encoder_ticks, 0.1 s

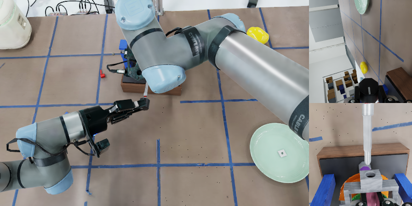R joints 115 -64 86 -126 -98 -150, 605 19 190, 27 -1 -96, 10 99 2, 17. L joints -84 -115 -143 33 26 143, 457 44 187, 41 -86 -29, 5 34 -94, 30. Camera 177 -28 802, 42 4 -91, -1 -100 -5
3362,1317,3023,611,938,346,17,1097,743,425,2428,2341,3671,30

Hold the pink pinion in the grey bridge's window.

3361,1313,3021,614,939,342,5,1097,743,425,2428,2341,3671,18
